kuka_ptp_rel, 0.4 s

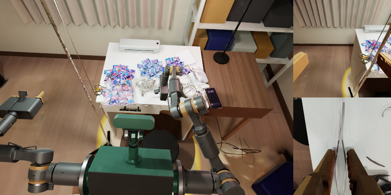R joints -96 -119 -108 62 34 77 -95, 557 -136 37, 0 0 -100, 100 7 0, 12. L joints -157 -1 49 -139 92 -90 131, 327 500 365, 93 1 -36, 1 -100 1, 72. Camera -107 -50 1091, 52 2 -85, 6 -100 2

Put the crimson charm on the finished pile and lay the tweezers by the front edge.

R: PTP_REL {A1 0.33, A2 -0.51, A3 0.00, A4 4.30, A5 1.04, A6 -2.77, A7 1.02}
R: GRIP(0.0)
